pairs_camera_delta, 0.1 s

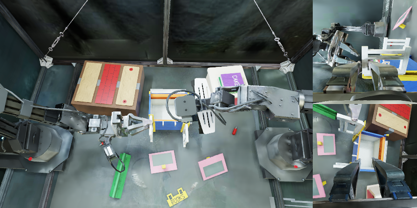R 81 20 609, -55 16 82, -13 -99 11, 22. L -25 65 629, 100 1 -2, 1 43 90, 12. Camera 792, -1 -42 -91

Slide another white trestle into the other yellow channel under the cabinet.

R: position x=+0 y=+0 z=+0 rotation rx=+0.1 ry=-0.1 rz=+0.0 grip=+1 | L: position x=-1 y=+4 z=+8 rotation rx=+0.6 ry=-0.1 rz=+0.1 grip=-12
